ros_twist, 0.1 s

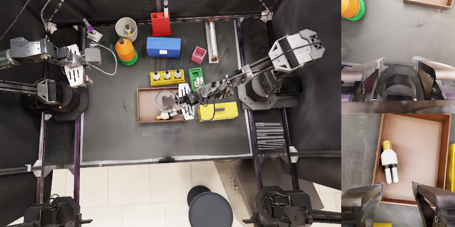R -80 -59 112, 2 41 -91, 99 12 8, 40. L 33 282 253, 3 -15 -99, -99 -15 0, 47. Camera -287 -21 1020, 19 -1 -98, -6 -100 0

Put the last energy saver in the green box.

right_twist: {linear: {x: 0.002, y: 0.007, z: -0.022}, angular: {x: -0.06, y: 0.06, z: 0.11}}
right_gripper: {position: 0.039}
left_twist: {linear: {x: 0.000, y: 0.000, z: 0.000}, angular: {x: 0.00, y: 0.00, z: 0.00}}
left_gripper: {position: 0.046}
